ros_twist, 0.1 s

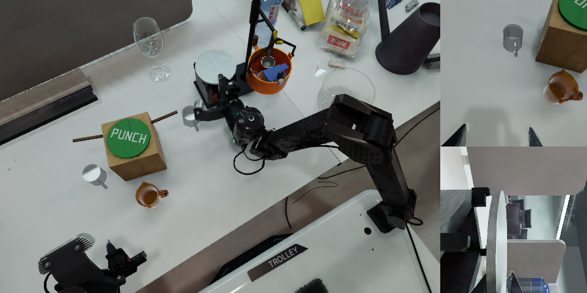R 513 -100 119, 99 -15 1, -1 0 100, 6. L 236 320 208, 77 3 -64, 3 -100 0, 43. Camera 117 126 771, 32 -18 -93, -48 -87 1

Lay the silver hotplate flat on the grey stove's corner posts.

right_twist: {linear: {x: -0.001, y: 0.000, z: -0.033}, angular: {x: 0.00, y: 0.00, z: 0.00}}
right_gripper: {position: 0.000}
left_twist: {linear: {x: 0.000, y: 0.000, z: 0.000}, angular: {x: 0.00, y: 0.00, z: 0.00}}
left_gripper: {position: 0.044}
